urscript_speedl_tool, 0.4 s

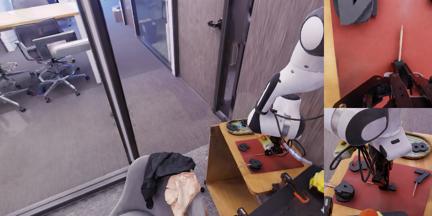R 443 824 592, 0 100 0, -10 0 99, 13. Camera 839, -6 64 77, 100 10 0

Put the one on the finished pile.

speedl(in_tool([0.019, -0.011, -0.084, 0.00, 0.00, 0.00]), a=5)
rq_move(255)
